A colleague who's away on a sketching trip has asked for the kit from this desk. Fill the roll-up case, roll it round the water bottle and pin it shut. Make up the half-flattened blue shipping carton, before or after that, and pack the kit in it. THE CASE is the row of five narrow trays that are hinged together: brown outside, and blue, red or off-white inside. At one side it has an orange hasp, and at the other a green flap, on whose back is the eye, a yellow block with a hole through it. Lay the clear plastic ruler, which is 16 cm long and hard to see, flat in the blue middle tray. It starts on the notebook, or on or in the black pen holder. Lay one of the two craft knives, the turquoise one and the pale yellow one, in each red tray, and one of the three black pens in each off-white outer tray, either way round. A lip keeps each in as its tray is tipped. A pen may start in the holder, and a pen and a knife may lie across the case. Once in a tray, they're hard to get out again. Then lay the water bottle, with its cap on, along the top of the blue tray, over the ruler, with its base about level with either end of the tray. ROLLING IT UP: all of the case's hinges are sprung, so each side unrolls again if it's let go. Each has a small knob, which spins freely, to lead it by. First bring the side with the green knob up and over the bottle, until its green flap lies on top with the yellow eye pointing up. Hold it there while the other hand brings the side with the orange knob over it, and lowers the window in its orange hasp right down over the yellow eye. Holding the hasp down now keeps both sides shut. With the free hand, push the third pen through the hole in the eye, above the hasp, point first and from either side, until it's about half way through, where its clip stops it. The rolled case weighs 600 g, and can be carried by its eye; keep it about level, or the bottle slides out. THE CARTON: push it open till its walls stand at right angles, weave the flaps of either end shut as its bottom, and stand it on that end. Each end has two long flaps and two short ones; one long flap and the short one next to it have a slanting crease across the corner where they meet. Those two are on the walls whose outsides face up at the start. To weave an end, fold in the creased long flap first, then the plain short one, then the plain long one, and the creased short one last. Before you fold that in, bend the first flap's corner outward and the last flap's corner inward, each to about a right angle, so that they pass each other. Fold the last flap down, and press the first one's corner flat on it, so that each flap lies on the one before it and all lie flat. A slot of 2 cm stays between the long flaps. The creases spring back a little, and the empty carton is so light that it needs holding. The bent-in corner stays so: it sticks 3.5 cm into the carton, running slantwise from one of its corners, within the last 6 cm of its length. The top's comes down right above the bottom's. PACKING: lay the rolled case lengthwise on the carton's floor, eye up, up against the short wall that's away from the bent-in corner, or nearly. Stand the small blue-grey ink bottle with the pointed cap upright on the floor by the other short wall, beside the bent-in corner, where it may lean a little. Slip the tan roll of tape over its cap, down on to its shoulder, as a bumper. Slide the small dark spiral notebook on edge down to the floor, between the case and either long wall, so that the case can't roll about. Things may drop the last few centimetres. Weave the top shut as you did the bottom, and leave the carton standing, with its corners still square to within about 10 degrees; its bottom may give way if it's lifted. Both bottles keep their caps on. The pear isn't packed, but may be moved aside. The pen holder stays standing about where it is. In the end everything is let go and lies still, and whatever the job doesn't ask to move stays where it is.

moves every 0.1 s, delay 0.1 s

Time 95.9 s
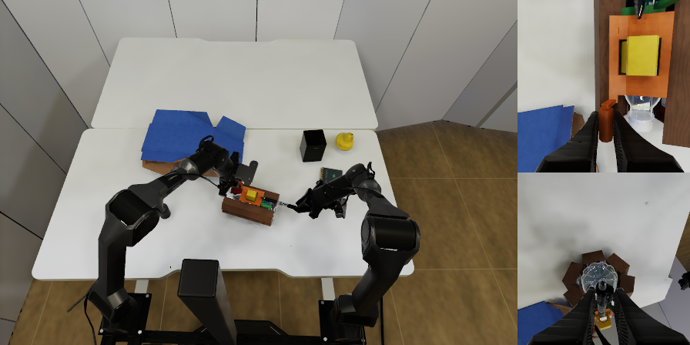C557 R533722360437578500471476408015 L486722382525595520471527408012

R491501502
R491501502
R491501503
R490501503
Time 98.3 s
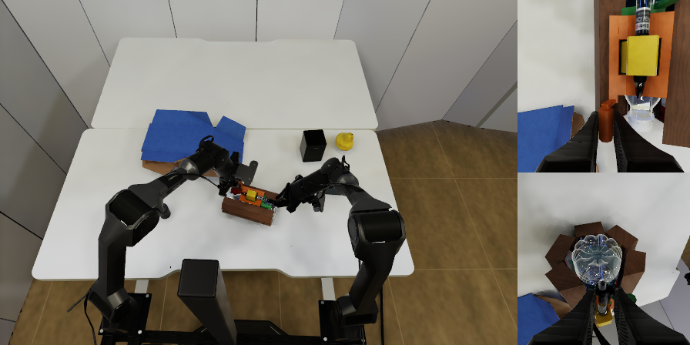C557 R517722364437578499471476407015 L486722382525595520471527408012

R492500503
R491501503
R490501503
R490501503
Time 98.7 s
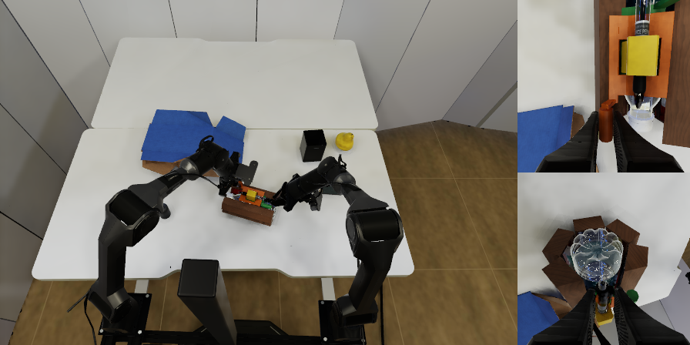C557 R515722365437578499471476407015 L486722382525595520471527408012

R490501503
R491500504
R491500504
R490500504
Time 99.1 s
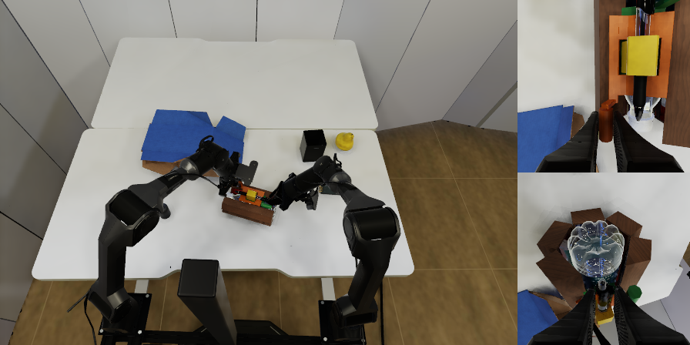C557 R512722366437578499471476407015 L486722382525595520471527408012

R490501503
R490501503
R491501503
R493501503
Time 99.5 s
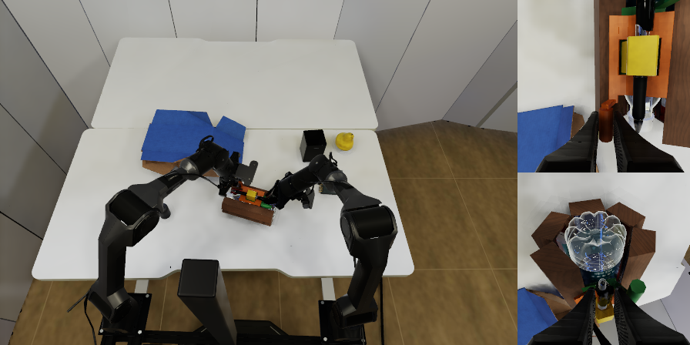C557 R509722367437578499471476407015 L486722382525595520471527408012

R495500502
R497500502
R498501501
R499501501
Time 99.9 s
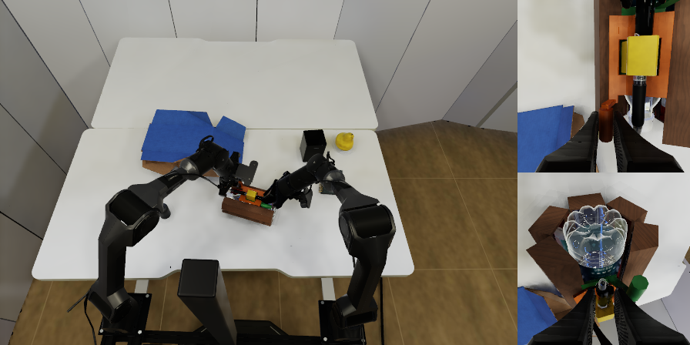C557 R508722367437578499471476407015 L486722382525595520471527408012

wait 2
L499501500
hold
R499501501500500501514 L499501499501501500514
R500500501500500501509 L500501499501501500512
R500500500500500501506 L500501500500501500509
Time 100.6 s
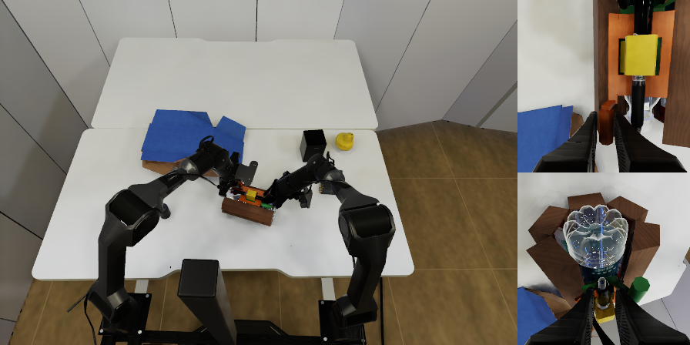C557 R507723367437578499471475408021 L486724381524595518471525408018

L502491504503501499500
L504487506504501498500
L504487506504501498500
L504487506504501498500
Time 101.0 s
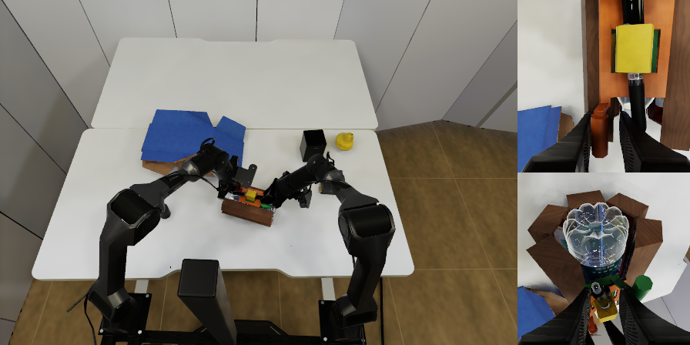C557 R507722367436577499471475408024 L485726381522596517471523407023

L503487506504501498500
R512486498 L497470501505499498500
R525472497502500500500 L490453495505497497500
R512469499509500499511 L478460490507490495500
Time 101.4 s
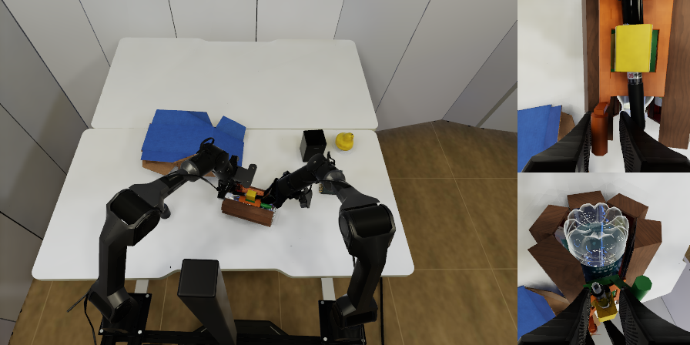C557 R508721367436577499471475408024 L484724380522596517472523407023

R494472501516500498511 L469474487509484494500
R478478502520500498510 L465489487510480493500
R471482504521501498505 L465494490512478493500
R480487504515501499500 L466493494513478492500
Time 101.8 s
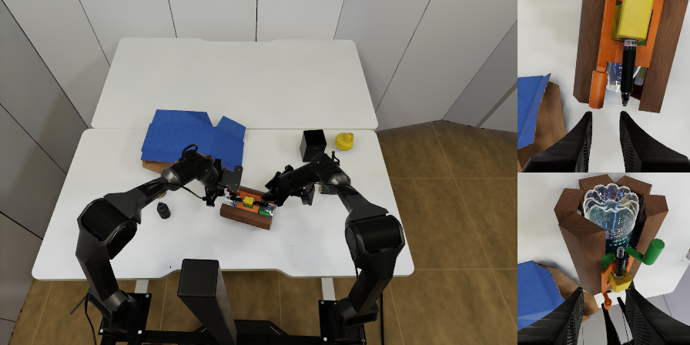C557 R506713368437577511471490405037 L473720372521595523489526404023

R490491503509501500500 L467490498515478491500
R498494502504501500500 L469489502515479490500
R501496501 L470488505515479490500
R501496500 L474487508515481488500
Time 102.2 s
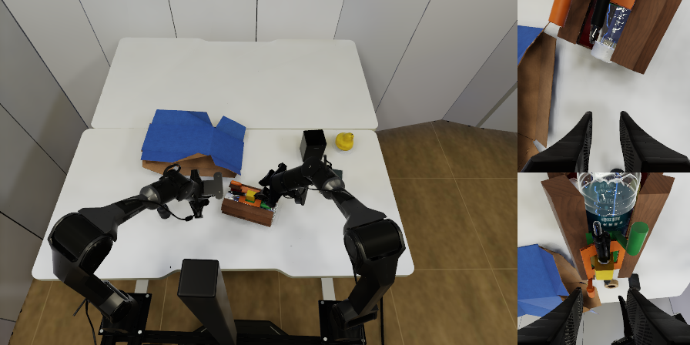C557 R502711369438576518470499404038 L460723368518591536515534407023

R501496500 L478487509515481486500
R501495500 L480486511515482484500
R501495501 L481486512515483483500
R500495501 L481485514515484483500
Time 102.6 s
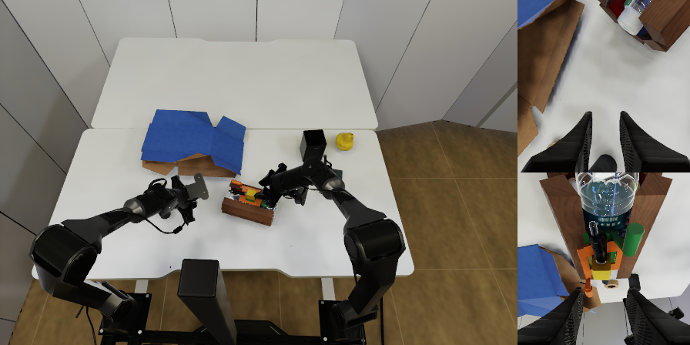C557 R503711369438576518470499405038 L450725368518586548541538417023

R500496500 L482485514514484483500
R500496500 L483485514513484482500
R501495501 L483485514512485481500
R501495501 L484484514512486481500
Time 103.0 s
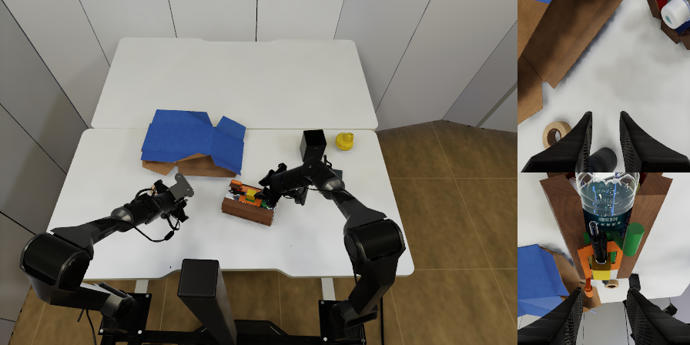C557 R503711369438576518470499405038 L442726370519579559563536431023

R501496500 L484484514512486481500
R501496500 L484484514511485480500
R501496500 L483484514511485480500
R500496500 L483485514511485480500
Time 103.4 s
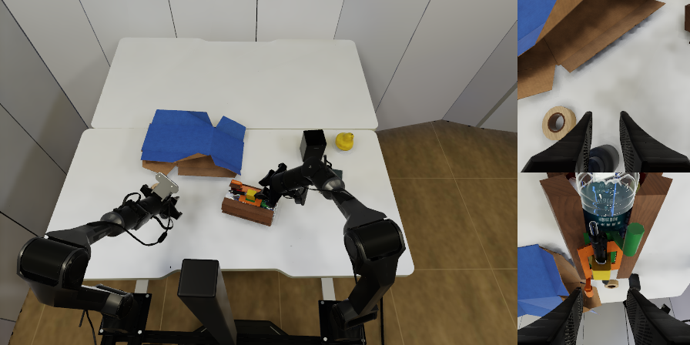C557 R503711369438576518470499405038 L434726372521572566581524447023

R500495500 L484486514510487480500
R501496501 L485487515509487480500
R501497501 L486488515508488480500
R501497500 L488489515508489480500
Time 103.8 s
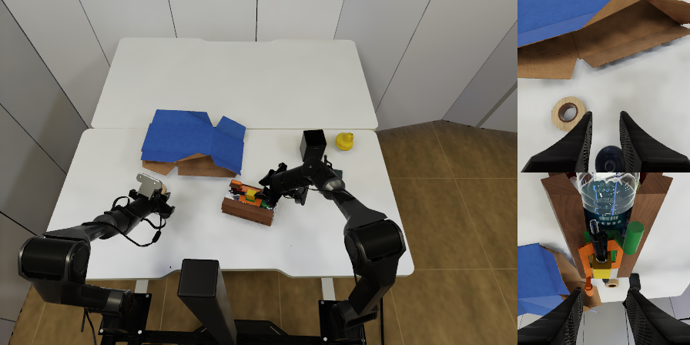C557 R503711369438576519470499405038 L427727375522565572593508465023

R500497500 L488490515508489479500
R500497500 L488490517508490479500
R500497500 L487490518507492478500
R501497501 L487491520507494477500
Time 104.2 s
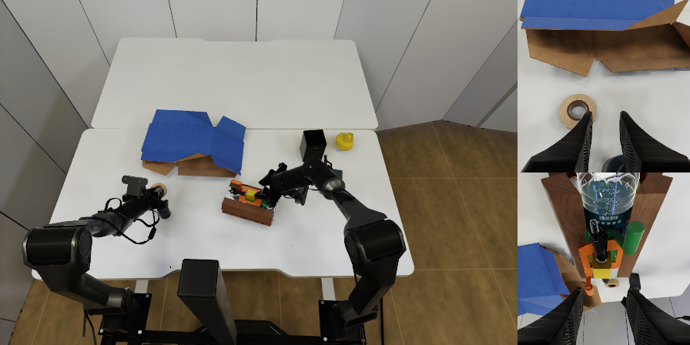C557 R503711369438576519470499405038 L421728378523560577597486481023

R501497501 L487491523507496477500
R501497501 L488490527508497477500
R500497500 L488489529508497477500
R500497500 L489489529508497477500
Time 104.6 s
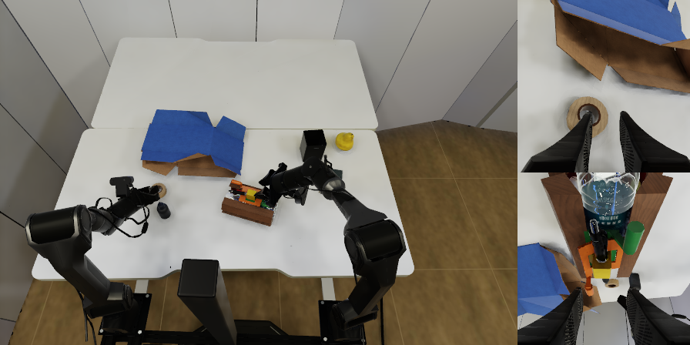C557 R503711369438576519470499405038 L415732383530554578592461491023

R500498500 L489490530508497477500
L490490529508497478500
R501498501 L491488526508498481500
L493487523508498485500
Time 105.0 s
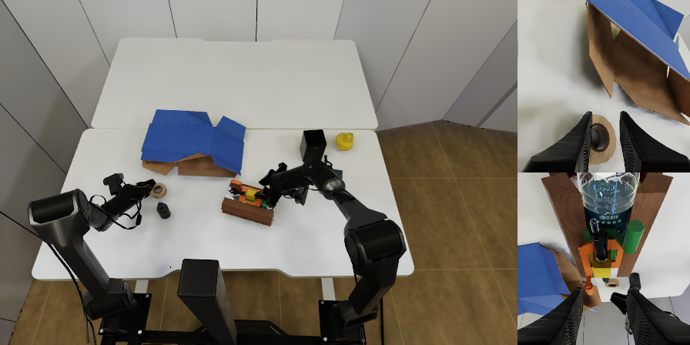C557 R503711369438576519470500405038 L411735390537546581579439498023

L496485517508500491500
L497484515508501493500
L497484515508501493500
L497485515508500493500
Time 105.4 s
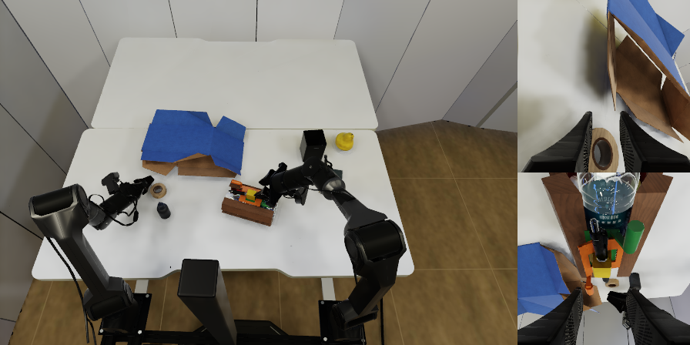C557 R503711369438576519470500405038 L408736394539541582571429501023

L497485515508500493500
L497484515507500494500
L496484515508500494500
L497483513508501496500
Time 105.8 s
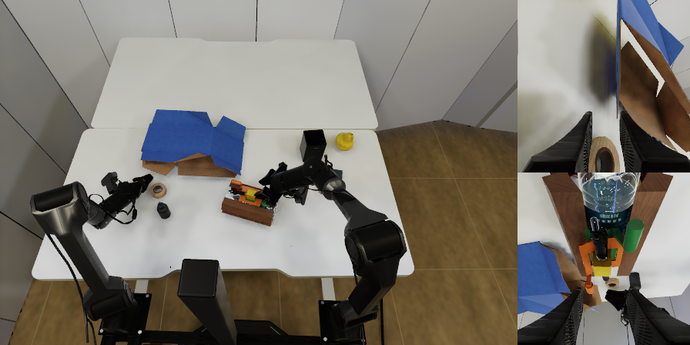C557 R503710369438576519470500405038 L407737396540538583565424503023

L499483510508502498500
L500482509507502500500
L501482508507502500500
L501482508507502500500
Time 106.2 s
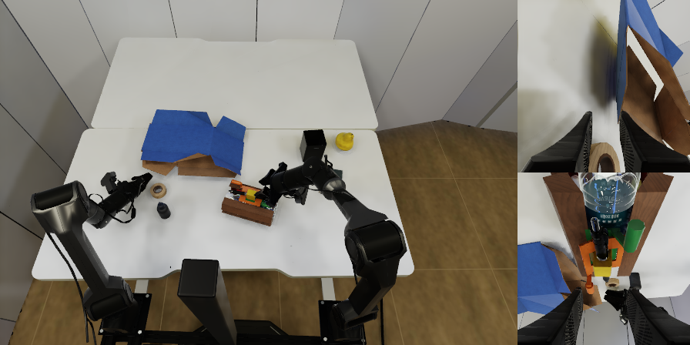C557 R503710369438576519470500405038 L407738397541536584562421504023

L501482508507502501500
L501482508508503501500
L501482508508503501500
L501482507508503501500
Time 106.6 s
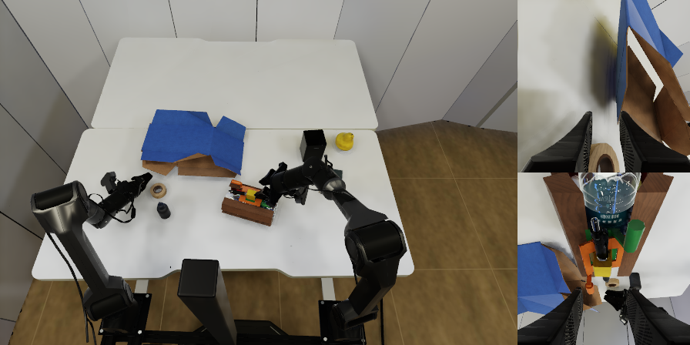C557 R503710369438576519470500405038 L407738397541536584561421504023

L501482507507502501500
L501482507507502501500
L501482507507502502500
L501482507507502502500
L501482507507502502500
L501482507507502502500
L501482507507502502500
L501484507507502501500
L501487505506502501500
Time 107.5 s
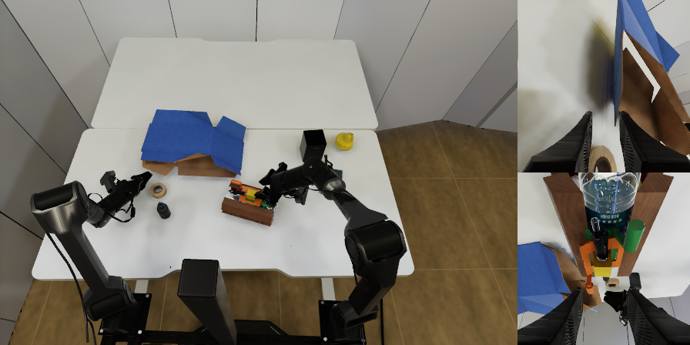C557 R503710369438576519470500405038 L406736398541534584561421502023

L501492503503501501500
L501495501
L501496501
L500498501
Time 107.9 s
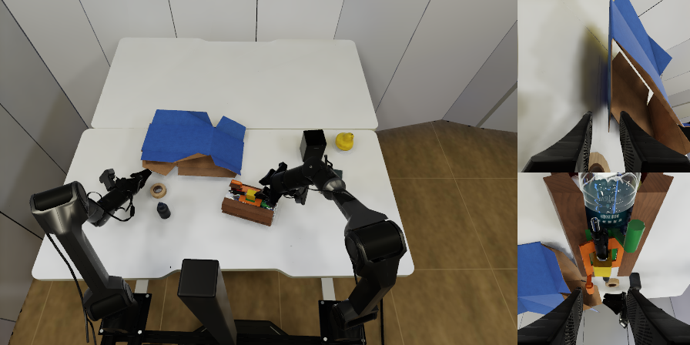C557 R503710369438576519470500405038 L406734399541532585561421500023

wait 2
L500498501
hold
R495509502
R490519504
R487527505
R485534504
